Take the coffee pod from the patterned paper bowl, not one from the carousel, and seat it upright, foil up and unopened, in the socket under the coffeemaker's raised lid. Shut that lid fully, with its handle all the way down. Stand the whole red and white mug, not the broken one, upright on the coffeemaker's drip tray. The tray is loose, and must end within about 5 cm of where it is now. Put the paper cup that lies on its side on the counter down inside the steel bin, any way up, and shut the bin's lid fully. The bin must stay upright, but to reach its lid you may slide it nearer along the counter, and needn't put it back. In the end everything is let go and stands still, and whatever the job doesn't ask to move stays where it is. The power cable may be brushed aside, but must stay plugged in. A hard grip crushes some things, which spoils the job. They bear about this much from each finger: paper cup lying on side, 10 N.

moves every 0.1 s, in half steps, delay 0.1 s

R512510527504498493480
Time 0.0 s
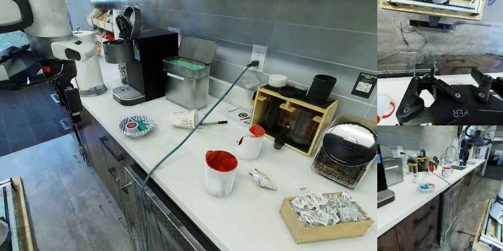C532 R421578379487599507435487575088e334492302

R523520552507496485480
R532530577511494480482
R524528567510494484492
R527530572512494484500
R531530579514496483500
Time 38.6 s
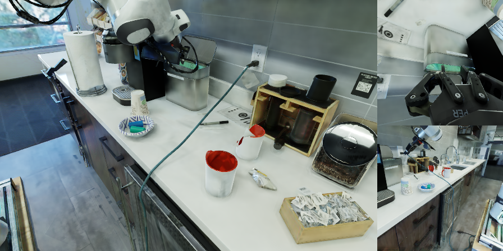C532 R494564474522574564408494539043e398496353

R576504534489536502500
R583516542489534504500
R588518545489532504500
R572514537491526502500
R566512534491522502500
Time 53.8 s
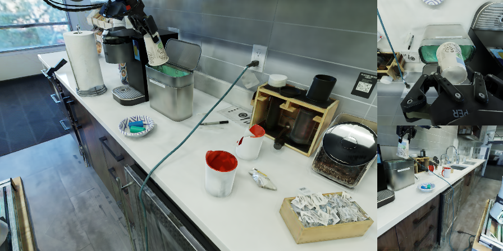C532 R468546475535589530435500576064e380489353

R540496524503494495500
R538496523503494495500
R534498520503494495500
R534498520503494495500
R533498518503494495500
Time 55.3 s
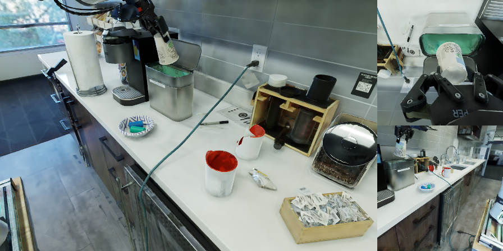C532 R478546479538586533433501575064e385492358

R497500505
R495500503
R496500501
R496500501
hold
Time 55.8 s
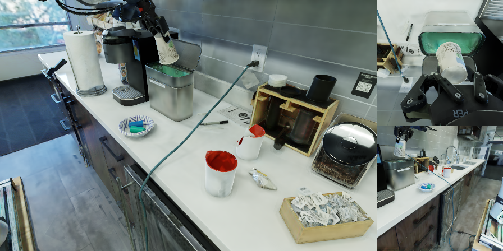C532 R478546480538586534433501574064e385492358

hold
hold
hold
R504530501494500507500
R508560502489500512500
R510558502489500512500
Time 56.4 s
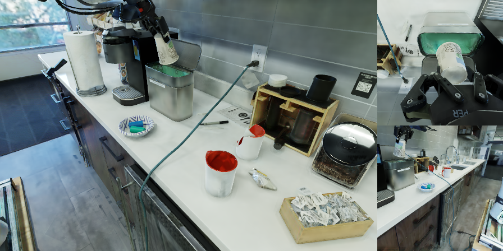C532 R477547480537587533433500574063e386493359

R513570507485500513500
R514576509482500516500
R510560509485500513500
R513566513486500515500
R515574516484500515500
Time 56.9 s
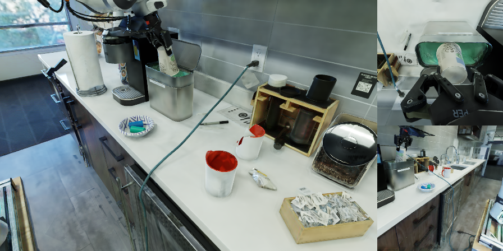C532 R479560481529592527432500574063e390497365

R513562513487500513500
R515570516487500513500
R516578518484500515500
R513568515487500513500
R515574516486500515500
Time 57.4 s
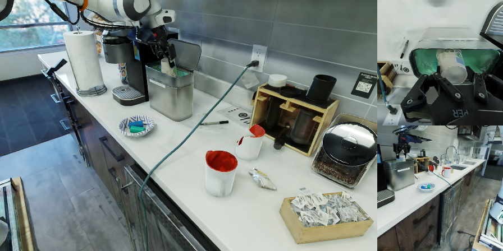C532 R482575483520596519432500573063e397505372

R515580516484502515500
R513568513485502513500
R513574515485500513500
R511578515484500515500
R509574512487500511500
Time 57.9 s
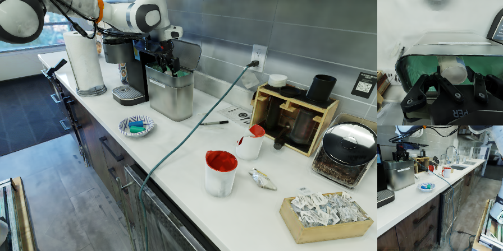C532 R483589484513598512432500573063e402515379

R509568512490502510500
R506556510493502504500
R503544507
R500538502
R500534502
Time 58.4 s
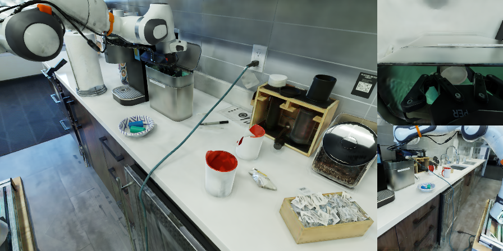C532 R485602486508599507432500573063e407525384

R500522502
R500512502
hold
hold
R500498500500500500513
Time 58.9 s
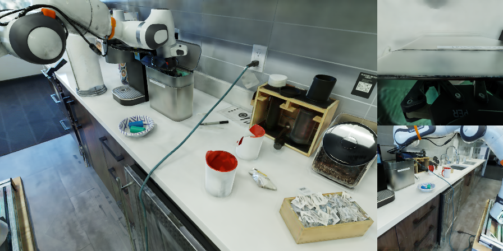C532 R485605486508599507432500573063e407526384

R500498500500502500513
R498460500500502498511
R497420497
R492382492506502493500
R485356484509500488500
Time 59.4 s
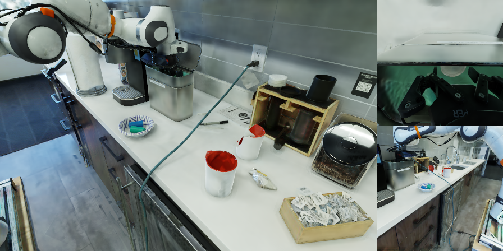C532 R486600487509599509432500573077e406525384

R477344476515500481500
R472342471520502474500
R473352467524502469500
R476364462525504465500
R484376461527506461500
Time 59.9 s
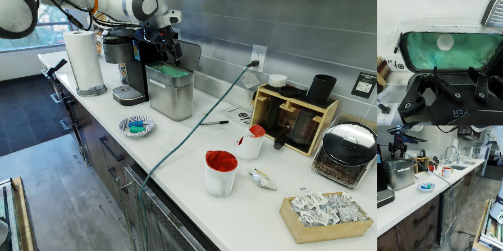C532 R486570490523594525431497572077e400510376

R490384465527506461500
R498396471527506463500
R505404479527506465500
R525426491523506470500
R542446506518504475500
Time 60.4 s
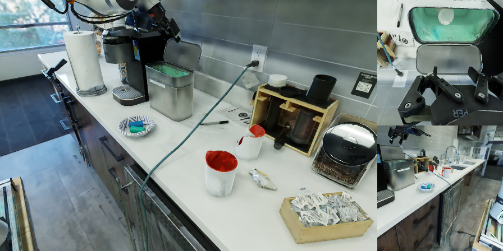C532 R488546490544579543431499573077e391498366

R560474518513504480500
R575490530510504484500
R570500535507504487500
R579510547507504489500
R582514552507502489500
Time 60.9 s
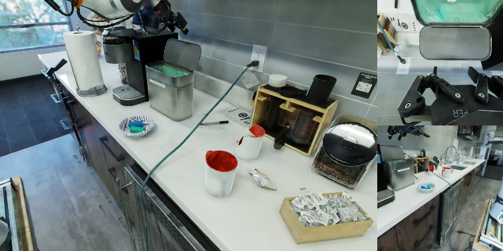C532 R497541493552570549432499573077e393500367

R568512544504502491500
R560522541502500492500
R549526538501500494500
R543528537
R533520528
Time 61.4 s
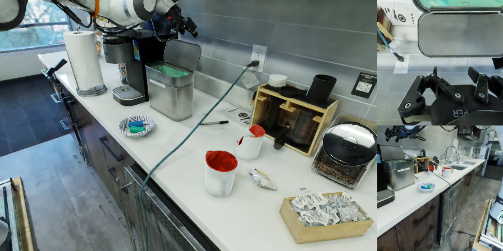C532 R507545499554567550433499574077e400508374

R527518525
R524516522
R520516519
R519516517
R519516515
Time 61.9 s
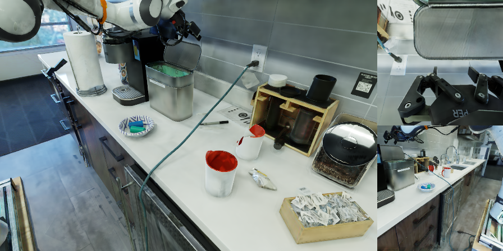C532 R510548503555567550433499574077e403514378

R517516514
R517516514
R513514513
R510510510
R506506508
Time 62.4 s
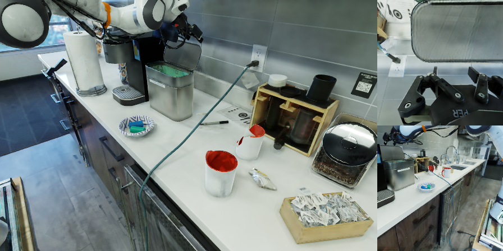C532 R513551504555566551433499575077e404517379

R505502505
R503502503
R502502500
R502504500
hold
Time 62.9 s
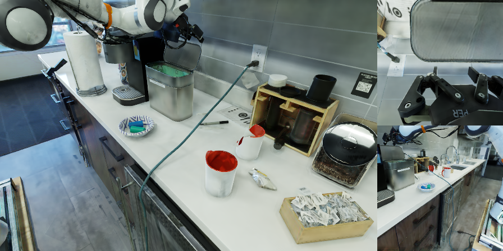C532 R514551505556566551433500574077e405519380

hold
hold
hold
hold
R490514491497500503500
R481528483492500506500
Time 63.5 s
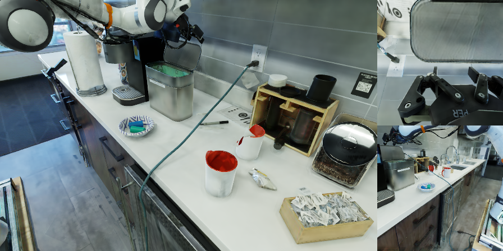C532 R514551505555566550433500574077e405519380

R475536476492500508500
R468536470491500510500
R465524465492500506500
R460510460495500505500
R452500452495500505500
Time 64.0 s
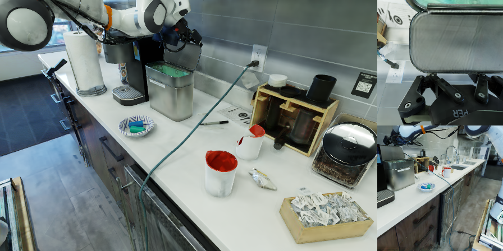C532 R512556504553570548433500574077e405518380

R445498444
R435496436
R428496430
R418504420495500505500
R412512412492502506500
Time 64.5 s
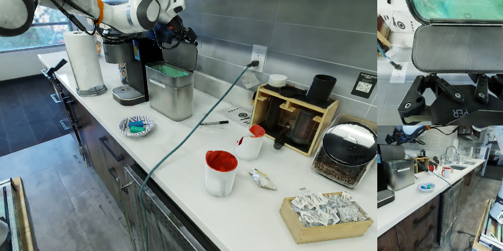C532 R505554499551571548432500573077e400509374

R407524405490502508500
R406532402490504510500
R425528417492504508500
R428538420492504508500
R432544423490506510500
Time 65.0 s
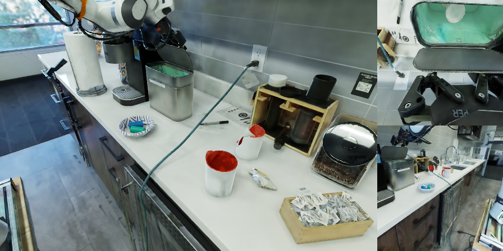C532 R493558488546577544431500572077e393499366

R443540434492506508500
R448542439492506508500
R453540444492506508500
R457540447494506509500
R463530455494506507500
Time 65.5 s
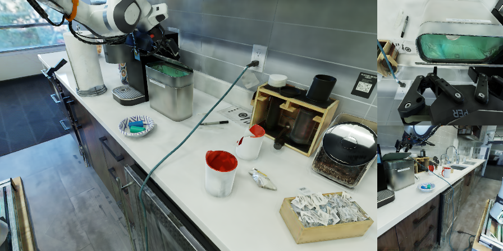C532 R486566481542582540430501572077e390495362

R466526459496506507500
R469522464496506507500
R471522467496506507500
R472520469499506506500
R474518469499506506500
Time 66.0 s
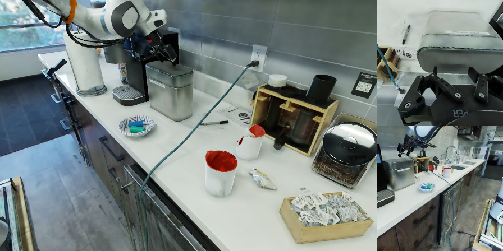C532 R484570478540584537430502572077e389495361

R474518469499506506500
R474518469499506506500
R476512472499506506500
R477506474499506504500
R481502475499506504500
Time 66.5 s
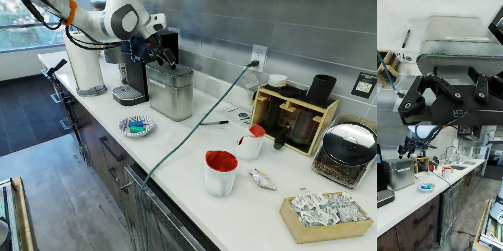C532 R482573477539585536431501572077e389495361

R481500475501506502500
R483500476501506502500
R483500478501506502500
R484500480501506502500
R489500485
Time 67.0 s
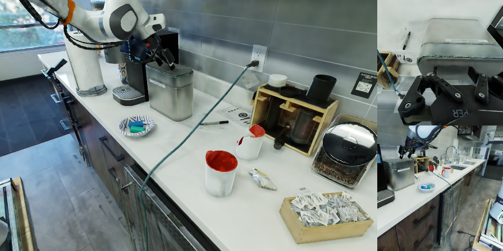C532 R481573476538585535431501573077e388494360

R494500490
hold
R504502501
R505502503
R507500506
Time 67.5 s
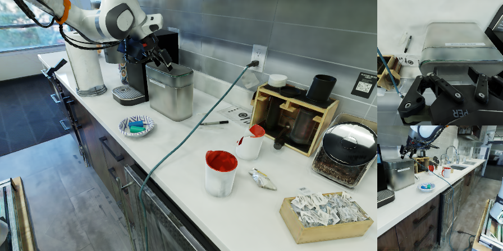C532 R479573474538586535433500574077e387493358

R507500506
R505500505
R505502505
R505502505
R505502505
R505502503
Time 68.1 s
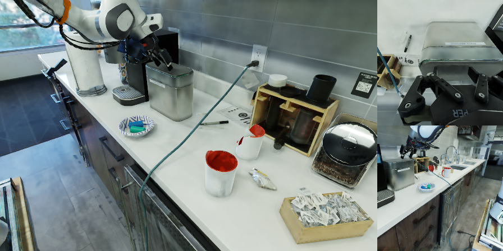C532 R480573474538585535433500574077e387493359

R505502503
R503502503
R503500505
R503498505
R503498503
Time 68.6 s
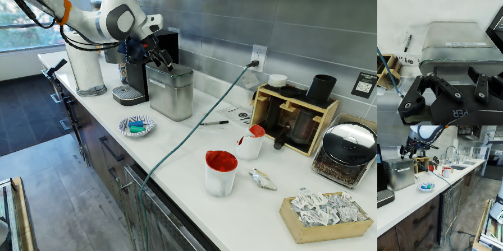C532 R480573474539585535432500574077e387493359

hold
hold
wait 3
R496486472
R494474445
R491466432
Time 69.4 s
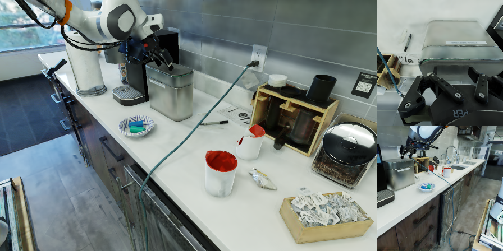C532 R481573474539585535433500574077e387493358

R492472408500496500460
R492482391500492500460
R494492386502490500462
R498502383502488499471
R500506385505488497480
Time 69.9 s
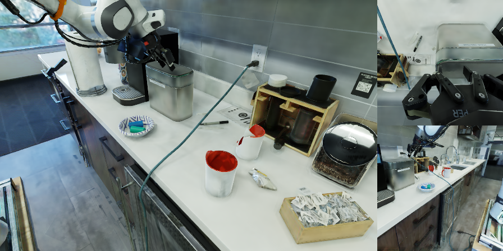C532 R484569461540584536433501574052e384489351

R500510385505488497489
R494508410504490499500
R494508410505490497500
R496508411505488497500
R501510400505488497500
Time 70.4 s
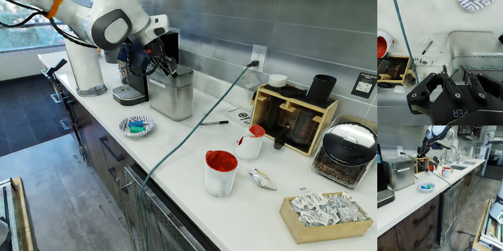C532 R488571445540583539430500572036e380486344

R499506416503490497500
R500506412503490495500
R500506412505488495500
R502508402505488495500
R498506418503490495500
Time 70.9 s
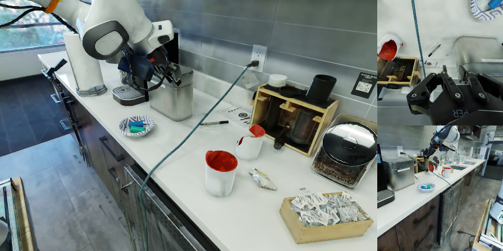C532 R493573429539582543427499568036e378485339

R498508418503490495500
R498510418505490495500
R503514408505490495500
R497510425505490495500
R497512425503490495500
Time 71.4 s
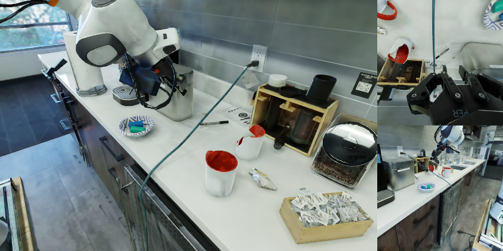C532 R497575415539580545425499567036e377484336

R494516427505488495500
R498520418505488497500
R492516435504490499500
R495518433504490499500
R495520433507490497500
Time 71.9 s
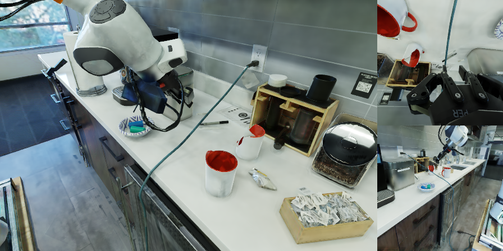C532 R502579401540579546424501565036e377484333

R499526424507488497500
R495520439507490497500
R502524439505490497500
R506528438505490497500
R510538428505490497500
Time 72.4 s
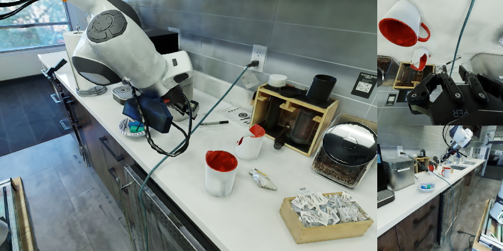C532 R505582388540578549422500563036e378484331

R510534441504492499500
R514536440504492499500
R520536439505492497500
R525536436505492495500
R523532446505494495500
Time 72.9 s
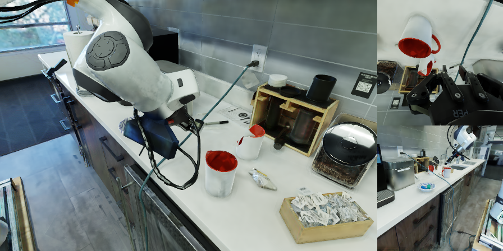C532 R508589374538577551420500560036e382485331

R523528452503494497500
R519524461503494497500
R518522467505494497500
R517518471505494495500
R514516475505496495500
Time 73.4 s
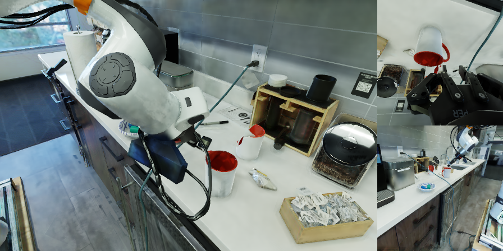C532 R511593366538577552420500559036e386486333

R513512480505496495500
R509510486505496495500
R507510487505496497500
R507508487505496497500
R507508487505496495500
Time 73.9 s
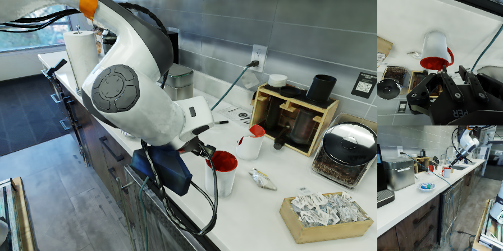C532 R513596362538577552419500559036e388487334

R506506491505496495500
R503504495505496495500
R502502499505496497500
R501500502505496495500
R501500502505496495500
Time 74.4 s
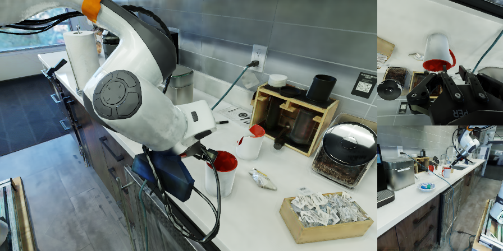C532 R514597360538577552419500559036e390488335

R500500502505496495500
hold
hold
hold
hold
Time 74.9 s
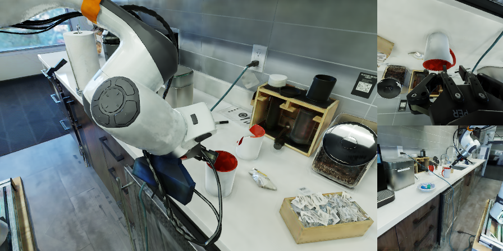C532 R514597359538575554418500557036e390488335

R499500504
hold
hold
hold
hold
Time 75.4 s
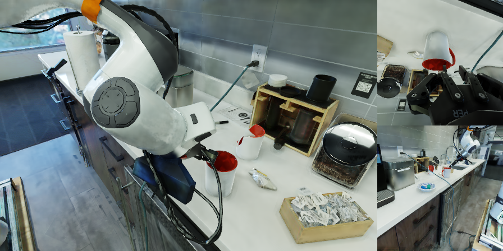C532 R514597360538575555418500557036e391488335

hold
R509520512500484502500
R516540526500468502500
R527556533498458501500
R536568533496456501500
R536566531496468501500
R532558530496480501500
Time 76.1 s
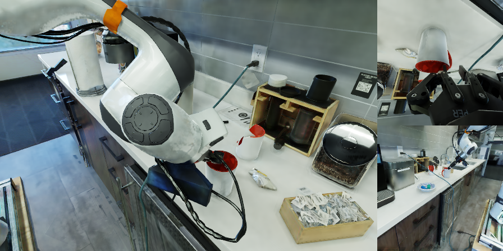C532 R516604366525574562408499538036e399492339

R524536522496490499500
R515516514
R509500504500498498464
R506492499500498498464
R504492499500498498466
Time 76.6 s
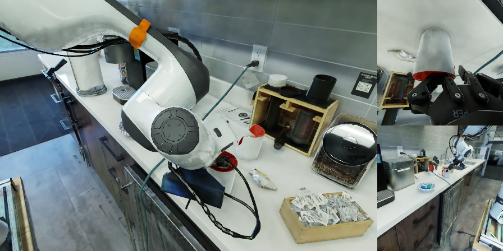C532 R518609368523575562406500535029e405497343

R500494500500500500476
R498498500500500500485
R496500501500500502488
R492464500500500502488
R490424500500500502489
R470398514500496502490
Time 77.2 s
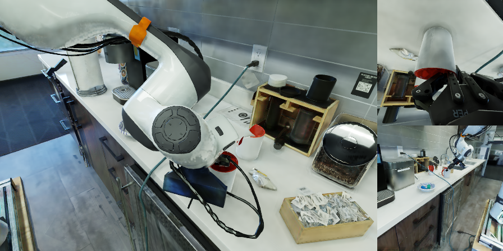C532 R519608368523575562406501534011e404496343

R452374530501496502490
R435380549502494500490
R419398557502494500490
R410420559501494502490
R427446541
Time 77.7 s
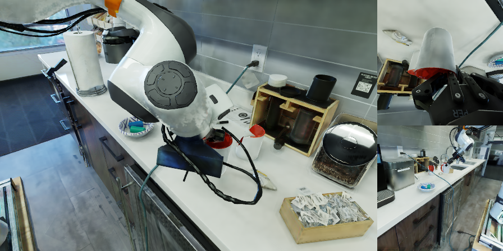C532 R513592375519575564404500529011e395490338

R431450540500496500490
R431448542498496500490
R427444549498496500490
R439448541
R436448545499498498490
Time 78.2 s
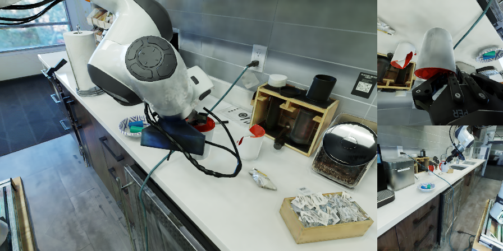C532 R502586384514575565403499523011e386486333

R432450546499496498490
R426450553499494498490
R441458542
R440462546499496498490
R436466547499494498490
